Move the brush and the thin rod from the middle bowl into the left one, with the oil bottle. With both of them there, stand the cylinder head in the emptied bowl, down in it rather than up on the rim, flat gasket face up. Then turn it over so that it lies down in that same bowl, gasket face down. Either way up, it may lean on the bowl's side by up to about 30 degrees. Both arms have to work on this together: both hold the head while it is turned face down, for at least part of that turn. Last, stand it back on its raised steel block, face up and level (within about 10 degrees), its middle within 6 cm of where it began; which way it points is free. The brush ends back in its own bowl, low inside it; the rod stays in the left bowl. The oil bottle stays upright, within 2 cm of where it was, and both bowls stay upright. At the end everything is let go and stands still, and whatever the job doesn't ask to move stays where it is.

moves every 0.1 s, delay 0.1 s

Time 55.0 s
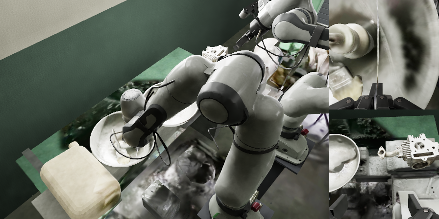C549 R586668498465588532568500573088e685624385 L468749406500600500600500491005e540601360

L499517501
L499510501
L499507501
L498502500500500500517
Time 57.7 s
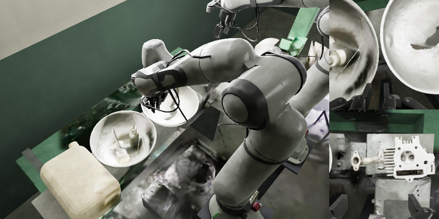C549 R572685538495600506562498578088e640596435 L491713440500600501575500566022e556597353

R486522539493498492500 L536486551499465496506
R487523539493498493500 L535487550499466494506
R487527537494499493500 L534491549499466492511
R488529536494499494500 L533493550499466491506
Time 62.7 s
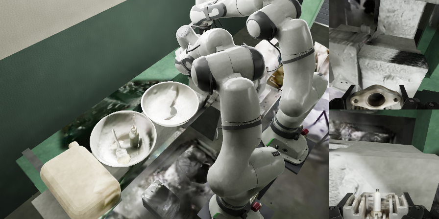C549 R562726565515598489558500581075e604620473 L551723527533587536416510554066e547619396

R464483458501497498490 L467487456496498502490
R460493452501497498490 L463496450495498503490
R459493452501497499490 L462496450496498503490
R460492453502497499490 L463495451496499502490
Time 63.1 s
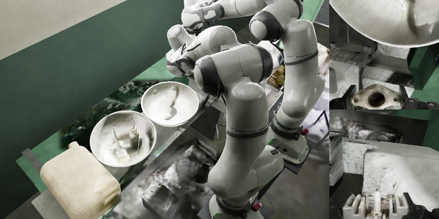C549 R546722548517598490555499584075e602615465 L536719509529591531414510551066e548610385

R459493452502496499490 L463496450495499502490
R458497452502496499490 L462500450495498502490
R458498453501496499490 L462501451496498503490
R460501454501497499490 L464504452496499502490
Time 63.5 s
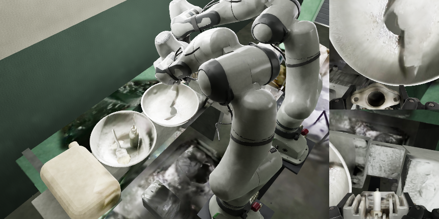C549 R528721527518598492551498586075e599614458 L520720487525593525412511547066e548604374

R460504455501496498490 L465506453496499502490
R461506457501496498490 L465509455496499502490
R461508459501496499490 L466510457497498502490
R465510461501497499490 L468513459496499502490
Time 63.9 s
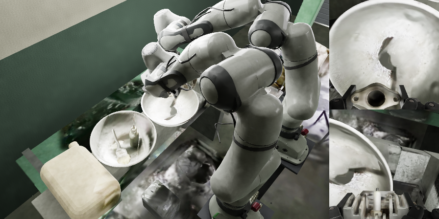C549 R511725508520598493547496588075e593616454 L505724467522596520411511544066e547602368

R466512463502497499490 L470515461496499502490
R477524475 L480527473495501503490
R488534487 L489536485495502503490
R498538498 L498539497496502502490
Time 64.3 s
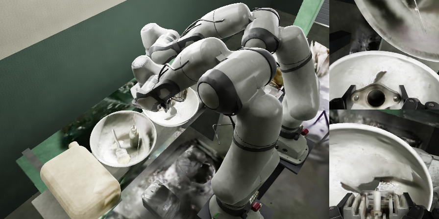C549 R500735494521598495544495590075e586621451 L494734452518597514410511542066e545602367

R497533500 L498534499
R496522500 L497522499
R498517501 L499518500
R499510502 L500511501
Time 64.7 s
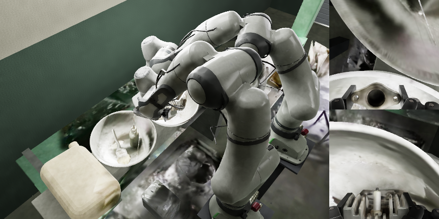C549 R500749493521598495544495590075e582627453 L494749451517598511410511543066e539607375

R499506502 L500507501
R498501502 L500502501
R498502502 L500502501
R499502502500499500514 L500502501500500500514
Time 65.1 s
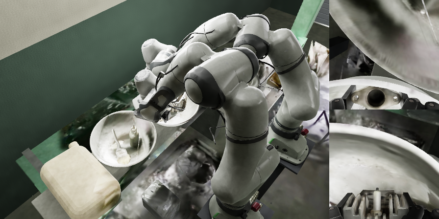C549 R500752493521598495544495590075e581628453 L494752451517598511410511543066e538608376

R499501502500499500513 L500502501500500500512
R499501502500499500513 L500501501500500500512
R498500502500500500507 L500500501500500500507
R498500500
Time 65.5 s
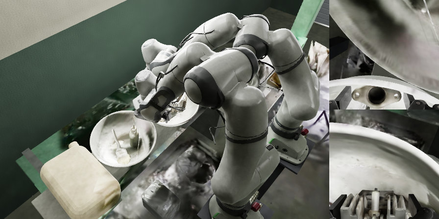C549 R500752493521598495544495590088e580628453 L494752452517598511410511543078e538608377

hold
hold
hold
hold
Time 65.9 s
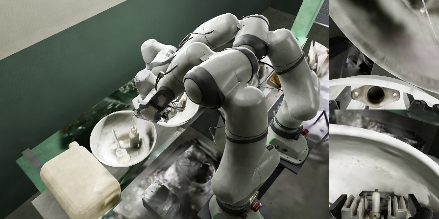C549 R499752493522598495543495590088e580628453 L494752452517598511410511543078e538608376

R499495501 L499495499
R498492501 L498489498
R497482500 L496478497
R496475500 L495471496
R495471501 L496476497
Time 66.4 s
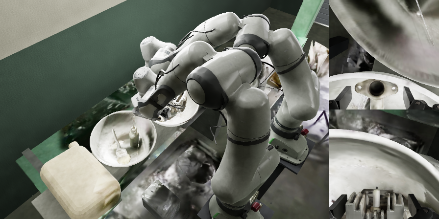C549 R498748494521598495543495590088e581627453 L493746451517598511410511543078e540606374

R495472501 L498484498
R497482500 L499496499
R498488500
R500496499
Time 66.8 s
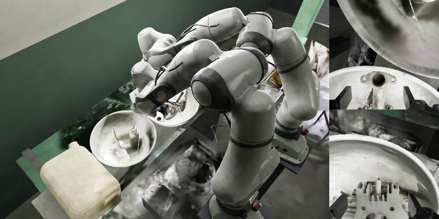C549 R496738494521598495543495590088e583625452 L492740450517598511410511543078e542604371

hold
hold
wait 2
R501503499501500501500 L501503500500502501500
R502507499502500502500 L501506500501503503500
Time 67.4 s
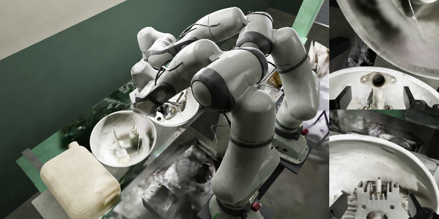C549 R496737494521598495544495590088e583625452 L492740450517598511410511543078e542604371

R504515498503500504500 L501511501503505504500
R506521497503501504500 L502516501504507505500
R506526498502501503500 L503520502503505504500
R505527499 L503523503502502503500
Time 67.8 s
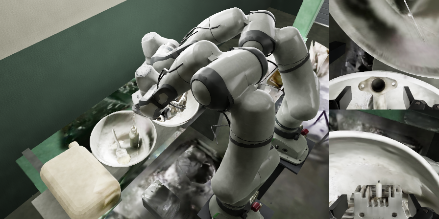C549 R498744493517599498544494589088e584623451 L493745450513598513414505550078e542605372

R503522501 L502519504
R502518501 L501514504
R501509501 L500506503
R500505501 L500504502
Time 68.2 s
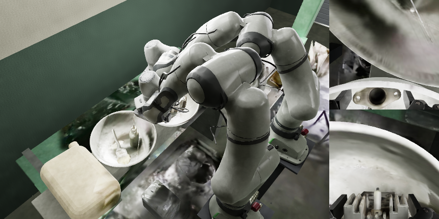C549 R499752493517599499545494589088e582625452 L493752451511598513414503551078e540607375

R499502501 L500502501
hold
R499501501500500501460 L500501501500500500460
R499501501500500501460 L500501501500500500460
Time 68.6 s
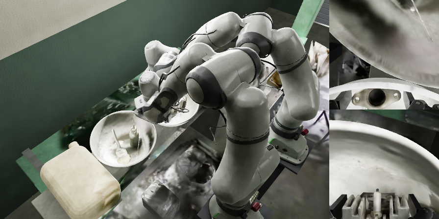C549 R499753493516599499545494589086e582625452 L494752451511598513414503551077e539607376

R500501500500500501460 L500500501500500500460
R500500500500500500460 L500500501500500500460
R500500500500500500460 L500500500500500500460
R500500500500500500460 L500500500500500500460
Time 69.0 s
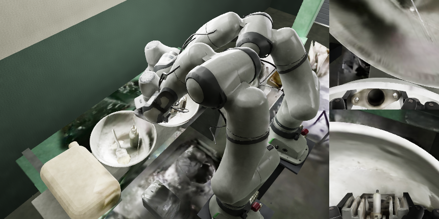C549 R499753493516599499545494589075e582625452 L493752451511598513414503551065e539607376

R500498500 L500498501500500500460
R501496500498500500490 L501496501
R501492500495500500490 L501487502501500501490
R501487499492500501490 L501480502
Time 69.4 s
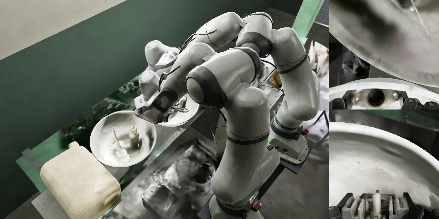C549 R499753493516599498545495589075e583625453 L494752452511598514414502551065e540607375

R500482498488500501490 L501470503501499501490
R500480498486500502490 L500465503501498501490
R499479497483501504490 L500460506503498501490
R499481497481501505490 L500459508504499500490
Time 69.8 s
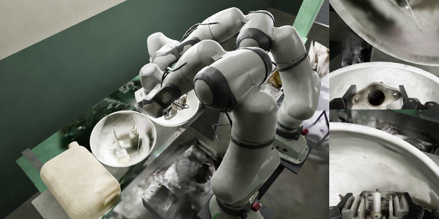C549 R500748493512597481545512589075e585626458 L494740453510598516414500551065e545603369

R499481496480501506490 L502458510507499500490
R499479497479500506490 L502456513510499501490
R499476497481501509490 L504457514514502503490
R499477497483501510490 L505459514516504504490
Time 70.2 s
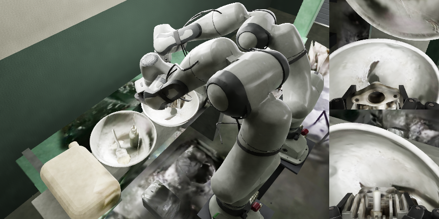C549 R500742492503589454543540581075e588628466 L496723458509596526414494551066e551599361

R501478498487502510490 L505466513518507504490
R503478498488503508490 L506470511518509504490
R505479499492503506490 L505477508518512504490
R506479499494502504490 L504482504517513505490
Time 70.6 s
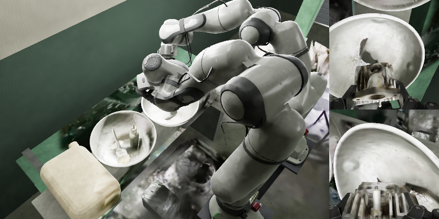C549 R500735493489579439538560570075e593627472 L498711463509588547422476558066e557597353

R507481498496502502490 L503487501515514506490
R508482497496502502490 L504487501514515507490
R510483498496502501490 L505489501513516507490
R509483498497502502490 L504490500512516507490
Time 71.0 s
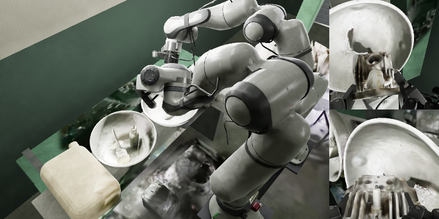C549 R504730493485575436538564567075e597624472 L500706463514578562439457567065e558596349

R509484496498502501490 L503492498511516507490
R509485495498502501490 L504493498511516507490
R509487495 L503494498510515507490
R507488495498501501490 L503495498509513506490
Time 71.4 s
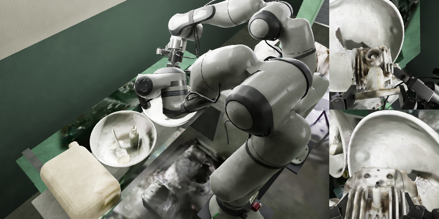C549 R508726493483574435538566565075e601620470 L502705463521570569461442571065e558596348

R504490496 L502496499506509504490
R502491497 L501496500504506503490
R500492497 L499496500502502502520
R499493497 L500496500501501500520
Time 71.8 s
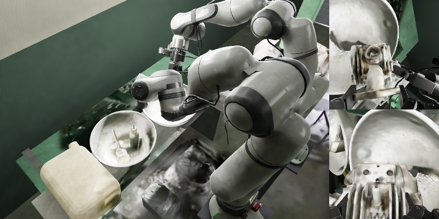C549 R510725492482573435538567564075e603618469 L503704462525566570473435571065e557596348

R499493497500502502490 L500497500502503498520
R500491497501503503490 L499499499503506498514
R502488497502506506490 L498504498505514495506
R504489497504508508490 L498506499506520493500
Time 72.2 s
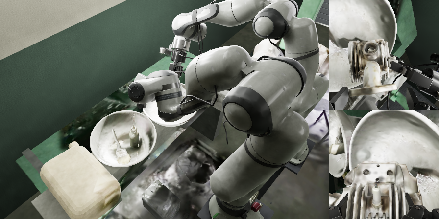C549 R510725492478574437538566564075e604616467 L503703462532563571477433570085e554597350

R505494497505510511490 L495507499506525491500
R507495494506511511490 L495507500506527491500
R505493494506512512490 L497505501505529491500
R504492495507512512490 L495505500503529491500
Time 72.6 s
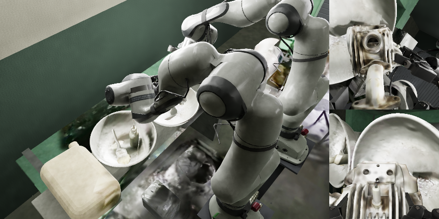C549 R513724491459574447538566564075e612608459 L503706462563550559494428569085e540603365

R504492495506511512490 L495504500501530492500
R504494495506511511490 L495504501500530493500
R503494497505510511490 L495503502499527494500
R502493497505509510490 L494502501498525495500
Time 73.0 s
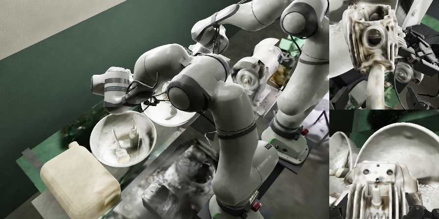C549 R515724489441571462539566564075e618602450 L503709463587541528514426565085e523619382

R500493498503507508490 L494500499498517497500
R499493500503505505490 L494500499498511498500
R497493500501502503490 L497499498499504499500
R496493501 L498499497
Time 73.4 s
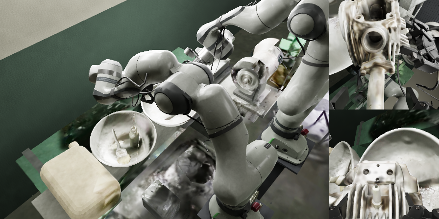C549 R517724488432568471539566564075e621600446 L502709463593537507525426562085e515632390

R496493501 L498499498
R496493501 L499499498
R496493501 L499499498
R498495500
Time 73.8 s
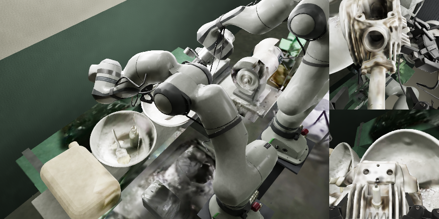C549 R516723488432567471539567564075e621600446 L502709463593537506525426562085e515633390

R499498500
hold
hold
hold
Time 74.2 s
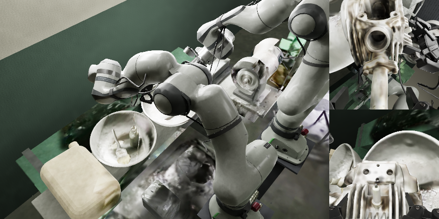C549 R516722488431567471538567564075e621600445 L502709463593537506525426563085e515633390

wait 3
L507500500498498497463
L514500500497497493463
L517501501498498494466
L514503502500499498475
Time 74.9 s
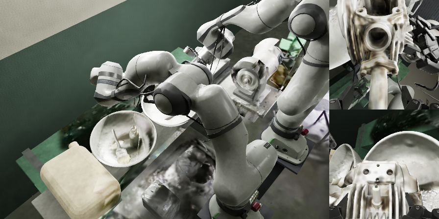C549 R516722488431567471538567564075e621600445 L505709462595532507520427565069e515632389

L507501502500500501460
L503500501500500501460
L498500500500500500460
L498500500500500500462
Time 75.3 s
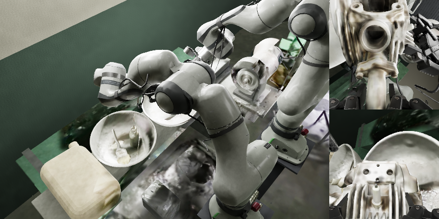C549 R516722489431567471538567564075e621600445 L508710463595532507520427566033e516631389

L499500501501500500470
L499500501501500500471
L499500501501500500471
hold
hold
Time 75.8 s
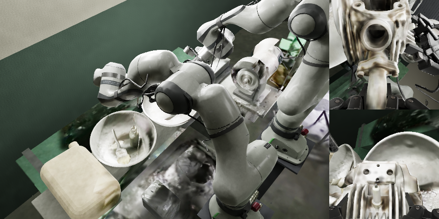C549 R516722489431567471538567564075e621600445 L508710463595532507520427566029e516631389

hold
R502501498 L499500501501501501490
R503501498 L499500500502503503490
R505502496499499500490 L499500499504506507490
R507503495 L499500498505509510490
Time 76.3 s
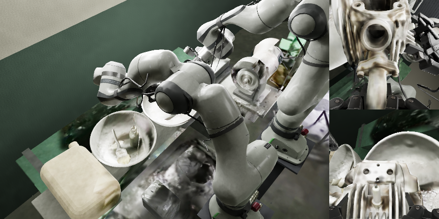C549 R516722488431566471538567563075e621600445 L507710462594534505524426563029e517631390

R510505493499498500490 L499501498506513513490
R511507492 L499501497507515515490
R511509491500498500490 L499502497507516517490
R510510490501497500490 L499502496507516517490
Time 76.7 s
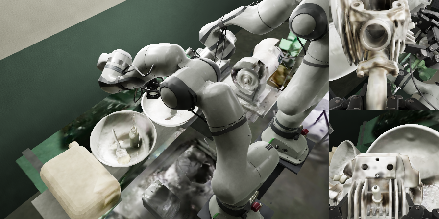C549 R518723486431565468537569562075e622599445 L506712462585552492549427548029e521628391

R509511490501497500490 L499503496507516517490
R508513490502497499490 L498504497508516516490
R506514489502497499490 L497504497509516517490
R504515490502497499490 L497503497509516517490
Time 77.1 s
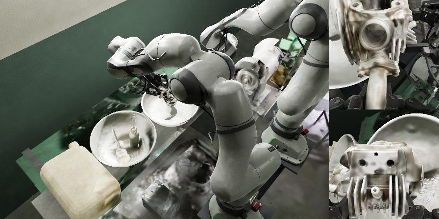C549 R521726482432565466535569563075e622600445 L505714461566572481575438525028e530621390

R503516491502497500490 L497504497508515518490
R503517491503497500490 L498504498508515517490
R501518491504496499490 L497504497509515517490
R500519491505496498490 L497504497510515517490
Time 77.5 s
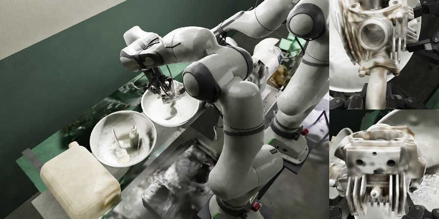C549 R521731479433565465533569565075e620600446 L503717461541588478591457499027e539612384

R498519493507495498490 L497506496512514518490
R498521496509495498490 L498507496512513519490
R497522499511494497490 L499512495514510518490
R496524501513493496490 L500515496516509518490
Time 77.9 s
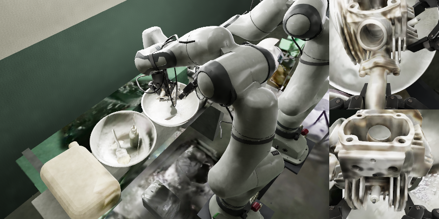C549 R520737476436569466530563572075e617602448 L500720460514598489595484475027e547604374

R497524506517492495490 L502520497519505514490
R498523508519492494490 L504523497521502511490
R500518509519494494490 L506521498519500506490
R500514508517495495490 L507517499516500503490
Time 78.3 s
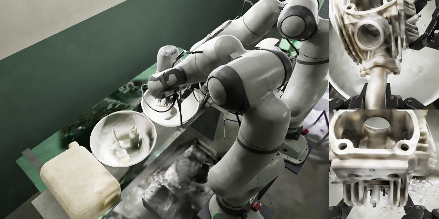C549 R519744478443578476526545586075e612604450 L499730459495599515595510469027e552600365

R501509507512496497490 L508510502510499500490
R500506508509497498490 L507505504507500500490
R500504505505498499490 L507500504504500500490
R500503503504498499490 L506498503
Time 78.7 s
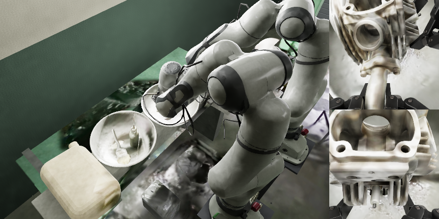C549 R519747480446583485524533591075e610604449 L499735458493596528595515473027e552600365

R500503501 L506497502
R500502502 L506496503
R500502502 L506496503
R500502502 L506496503
R500502502 L506496503
R500502502 L506496503
R500504502503499499490 L506498503
R500506502504499498490 L506500503501502500490
R500510503505499497490 L505506503503502502490
